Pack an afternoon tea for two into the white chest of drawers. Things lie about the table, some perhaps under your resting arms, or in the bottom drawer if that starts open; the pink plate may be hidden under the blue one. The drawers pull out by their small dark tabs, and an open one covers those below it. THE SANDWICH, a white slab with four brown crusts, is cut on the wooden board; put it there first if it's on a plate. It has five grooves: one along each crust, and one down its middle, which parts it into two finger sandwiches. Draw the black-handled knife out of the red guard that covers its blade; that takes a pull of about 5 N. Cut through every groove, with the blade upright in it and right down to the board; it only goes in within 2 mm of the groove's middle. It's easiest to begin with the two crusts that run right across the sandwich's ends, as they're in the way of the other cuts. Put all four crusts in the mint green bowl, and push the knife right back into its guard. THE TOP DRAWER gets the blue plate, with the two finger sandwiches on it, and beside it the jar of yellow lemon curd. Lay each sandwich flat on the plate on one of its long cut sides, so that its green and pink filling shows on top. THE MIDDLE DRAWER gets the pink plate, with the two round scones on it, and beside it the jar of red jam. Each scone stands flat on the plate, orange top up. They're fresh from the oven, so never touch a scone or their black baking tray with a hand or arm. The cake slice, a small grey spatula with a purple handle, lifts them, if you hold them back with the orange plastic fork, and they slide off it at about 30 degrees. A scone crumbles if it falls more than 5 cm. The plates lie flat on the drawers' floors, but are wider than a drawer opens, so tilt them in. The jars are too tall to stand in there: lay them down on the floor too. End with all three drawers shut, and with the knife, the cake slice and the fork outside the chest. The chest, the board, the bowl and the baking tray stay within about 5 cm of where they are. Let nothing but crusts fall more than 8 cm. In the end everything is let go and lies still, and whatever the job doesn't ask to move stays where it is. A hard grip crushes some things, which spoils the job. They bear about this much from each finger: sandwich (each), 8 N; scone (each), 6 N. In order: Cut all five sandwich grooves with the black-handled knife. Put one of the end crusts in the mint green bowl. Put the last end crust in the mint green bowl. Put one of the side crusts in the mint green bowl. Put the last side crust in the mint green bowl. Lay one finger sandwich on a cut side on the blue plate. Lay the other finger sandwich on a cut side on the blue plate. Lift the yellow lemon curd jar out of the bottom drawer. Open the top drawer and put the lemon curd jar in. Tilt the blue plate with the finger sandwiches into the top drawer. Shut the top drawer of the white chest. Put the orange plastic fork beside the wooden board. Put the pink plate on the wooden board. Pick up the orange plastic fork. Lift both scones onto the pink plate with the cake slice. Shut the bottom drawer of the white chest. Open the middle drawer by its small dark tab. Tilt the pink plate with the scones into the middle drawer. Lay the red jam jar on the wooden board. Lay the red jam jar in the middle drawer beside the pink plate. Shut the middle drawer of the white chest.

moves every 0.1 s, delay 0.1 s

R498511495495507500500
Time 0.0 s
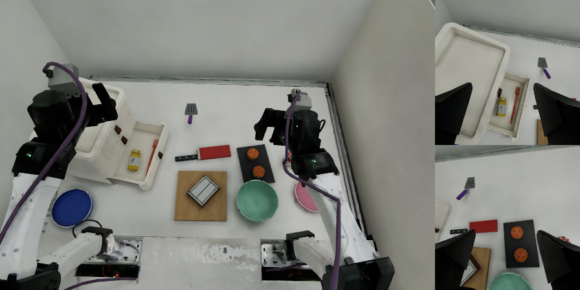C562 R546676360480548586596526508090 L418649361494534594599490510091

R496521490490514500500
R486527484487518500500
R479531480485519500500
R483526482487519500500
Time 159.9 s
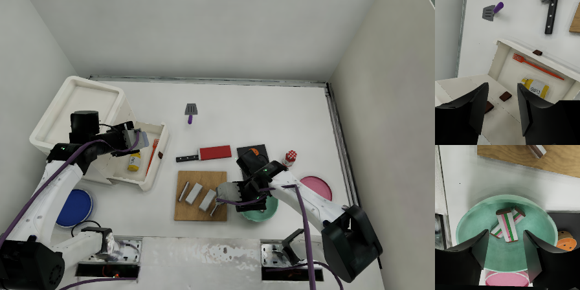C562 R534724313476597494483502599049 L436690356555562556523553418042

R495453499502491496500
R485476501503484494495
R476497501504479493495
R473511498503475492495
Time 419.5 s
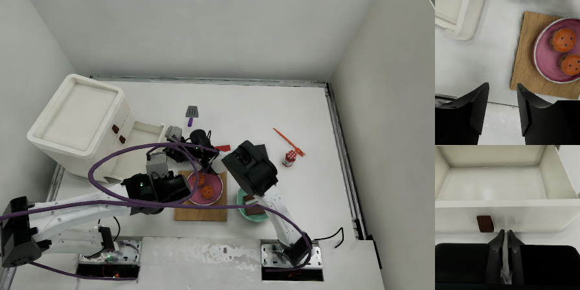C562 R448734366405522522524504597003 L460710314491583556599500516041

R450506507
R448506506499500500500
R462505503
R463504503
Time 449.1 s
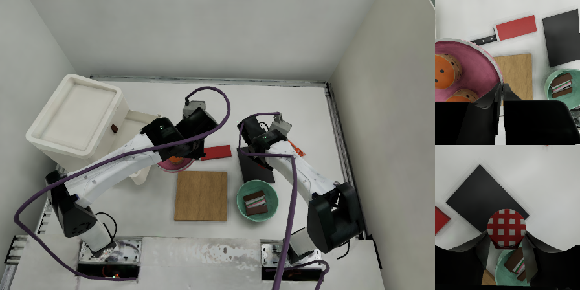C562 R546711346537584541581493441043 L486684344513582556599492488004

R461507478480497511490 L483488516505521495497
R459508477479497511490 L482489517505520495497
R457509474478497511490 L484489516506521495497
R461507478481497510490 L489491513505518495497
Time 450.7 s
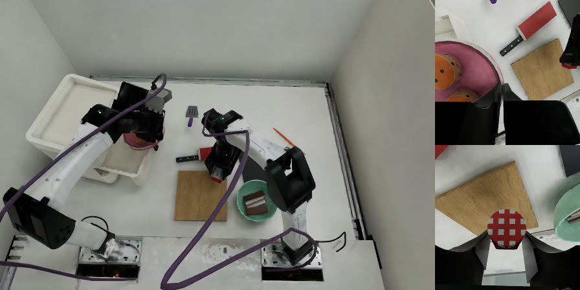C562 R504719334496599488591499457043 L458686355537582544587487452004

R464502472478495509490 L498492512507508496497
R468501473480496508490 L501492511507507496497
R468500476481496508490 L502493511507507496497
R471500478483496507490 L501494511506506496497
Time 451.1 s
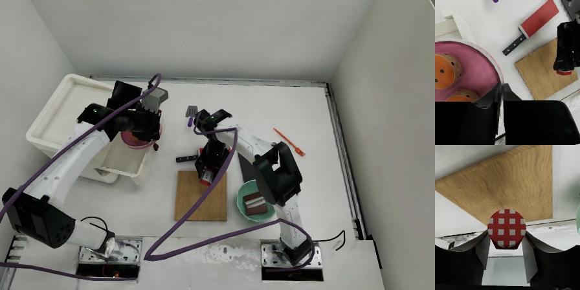C562 R495720332488596476592502461043 L455687356539581543585487449004

R479504478485497504490 L501495511506505496497
R487506479487498502490 L503495511505505496497
R492507481489499500490 L504495511505505496497
R494508483490499500490 L504495511505504496497
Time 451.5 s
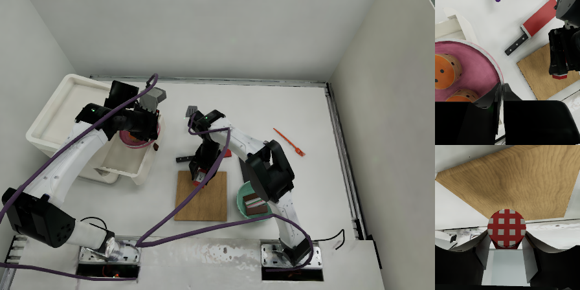C562 R490722331484594471593504463043 L453687357539581543585487448004

R494511484490499499490 L504497511504504496497
R494513484490498499490 L504498511504504497497
R494515484490498499490 L504498511504504497497
R494512484491498499490 L505499511504504497497
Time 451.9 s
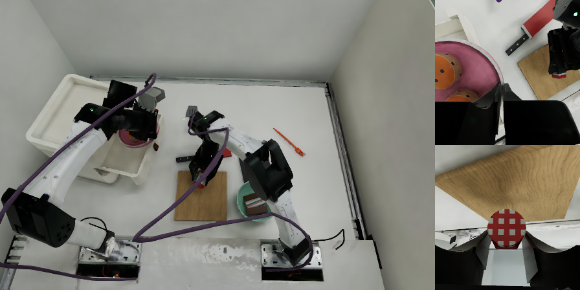C562 R490724331485594469593503463043 L453687357539581543584486448004

R493507484492499500490 L505499510504504497497
R494504484492499500490 L505499510504504497497
R495504483492499500490 L506498510504504497497
R495503483491499500490 L506498511504504497497
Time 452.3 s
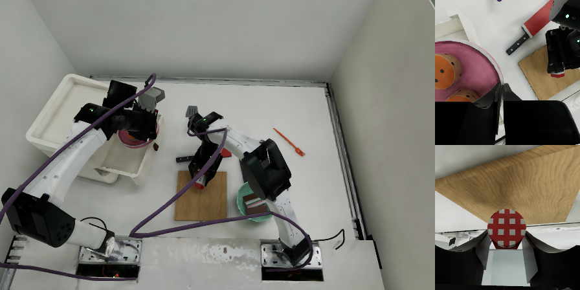C562 R489726331485594469593503463043 L452688357539581543584487448004

R496503483491499500490 L506498510503503497497
R497503484492499499490 L505499508502502498497
R499502487493500499490 L503498504
R501500491495500499490 L501497502
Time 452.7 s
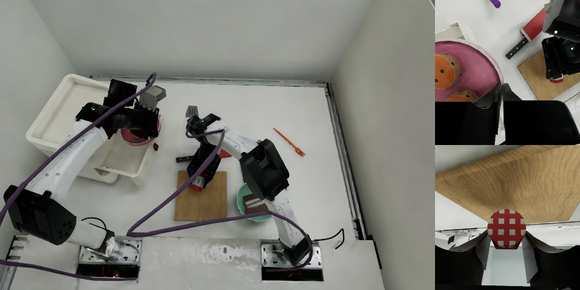C562 R487727328484592465593502464043 L454688359542580543583486446004

R502498495497501499490 L500496501
R503498498 L500497500
R502499500 L500497500
L500497500
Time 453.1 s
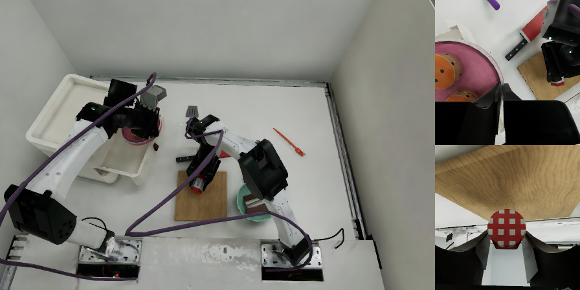C562 R487727326485591462593501464043 L454688360543579544582486445004

L500497500
R501500502 L500497500
R501500502 L500497500
R501500502 L500497500
L499497500
L499498500
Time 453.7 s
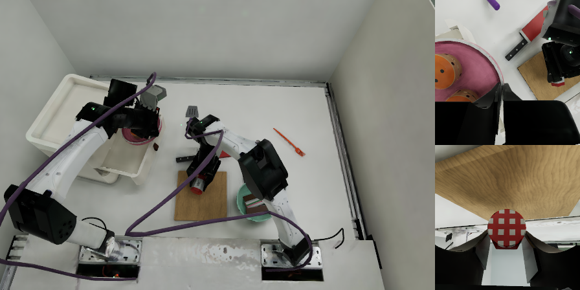C562 R488726326485591461593500464043 L454688360543579544582486445004

hold
hold
hold
R497508503502500501490 L500499500501502494497
R495516506503500502490 L501498501501504489497
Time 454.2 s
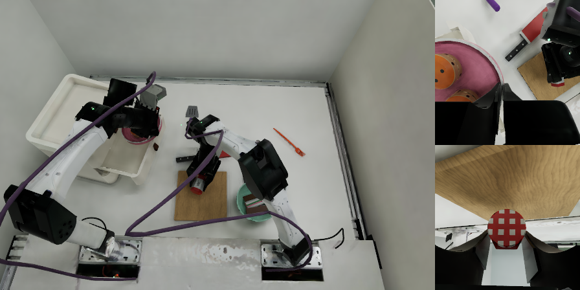C562 R488726326485591461593500464043 L454687360543579544582486445004

R495522506503500501490 L498502502500504487497
R496524506 L496508502500505487497
R498524504501500500490 L495516500499505490497
R500521502500501499490 L495520499499505492497
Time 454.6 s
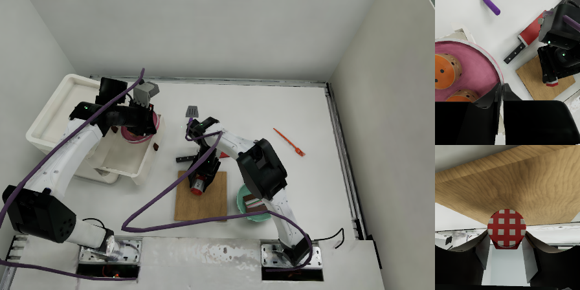C562 R488731326485591462593501464043 L451688362550575544581477446004

R500515502 L495521499499504495497
R499510502 L496522499499504496497
R498507503 L498518499500504497497
R497505504502500501517 L497517498499504498497
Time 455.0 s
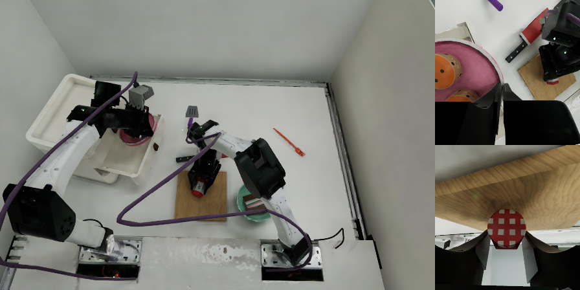C562 R488734326486591461593499464043 L448692362553574542580474446004

R498505504502500500517 L496515498499504498497
R498505503501500500515 L495514498499504498497
R499504503 L497515497498504498497
R500504502 L495515498498503499497
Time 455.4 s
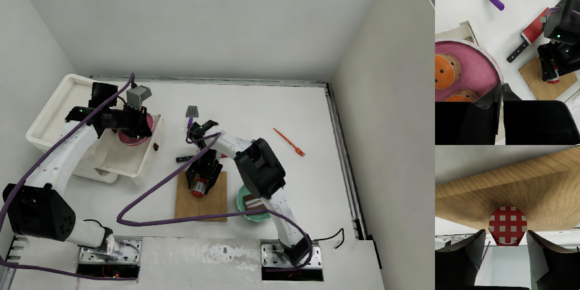C562 R488734326485591461593500464059 L447692363554573542579473445004

R500502502 L493516499
R499500502 L490517499498501501497
L489517499
L489517499
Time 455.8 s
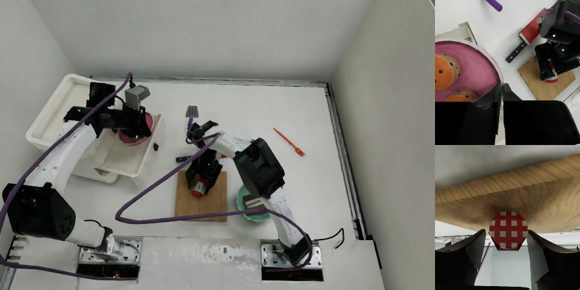C562 R488735326485591461593500464059 L447692363556571542578471444004

L489518499498500503497
L490518499498499503497
L490518499498499504497
L490518499498499504497
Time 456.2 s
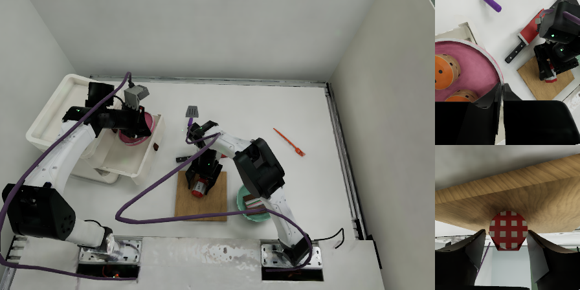C562 R488735326485591461593500464059 L446692363558571541577470444004

L490518499498499504497
L491516500498499503497
L493511501
L503503500
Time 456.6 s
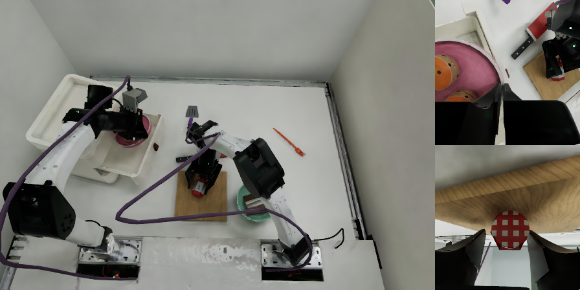C562 R487735327485591462593500464059 L443696362554573541579472446004

L508498499501503498497
L508496499501502498497
L507497498
L506497498
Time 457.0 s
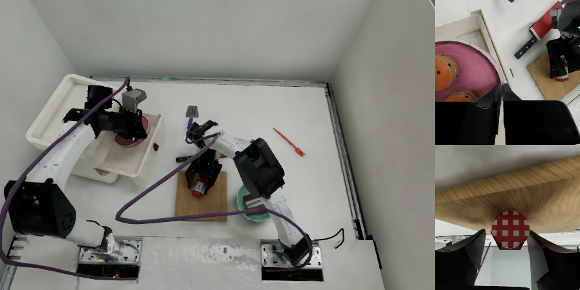C562 R487735327485591462593500464059 L442697363553574542580473446004

L506497497
L505497497
L505497498
L503497498
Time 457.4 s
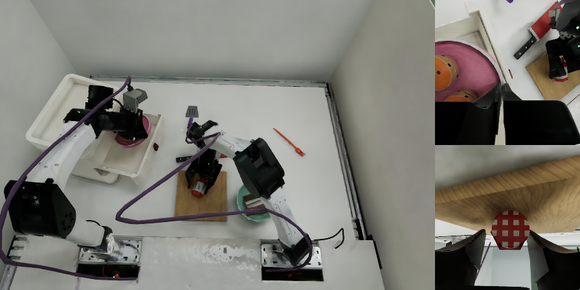C562 R487735327485591462593500464059 L442697363553574541580473446004

L502498498
L501498499
L500498499
L500498499
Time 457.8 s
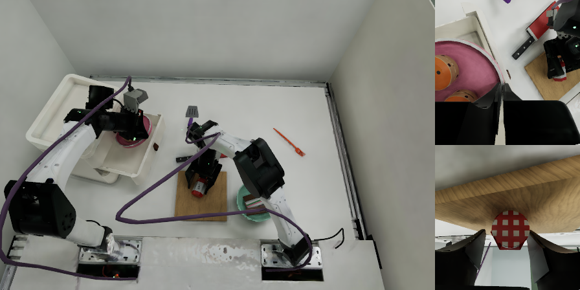C562 R487735327485591462593500464059 L443697363554573541579472445004

L500498499
hold
hold
hold
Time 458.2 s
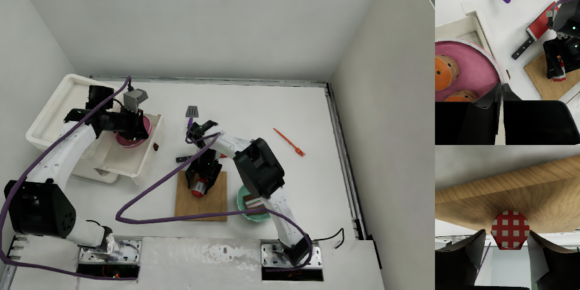C562 R487735327485591462593500464059 L443697363554573541579472446004

L495500501501502501497
L490503502502503501497
L487507503503504503497
L485511503504505505497
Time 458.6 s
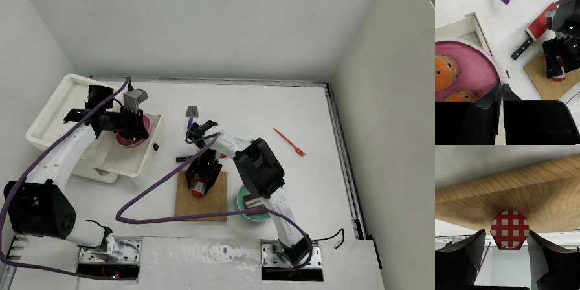C562 R487735327485591461593500464059 L443696363555573541578472444004

L486515503504505507497
L489516503504506508497
R502485500 L490513504505506508497
R504470499 L491511505505505509497
